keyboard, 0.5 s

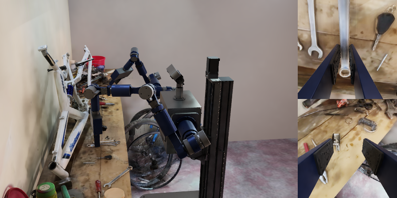R -265 718 2318, -54 72 43, 63 0 78, 50. L -273 805 1518, -1 100 -2, 27 -1 -96, 14. Base. Head 0 42. Camera 855, 0 34 94, 100 0 0

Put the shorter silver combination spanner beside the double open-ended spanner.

R> x1 L> a6 f4 w19 i1 e9 x14
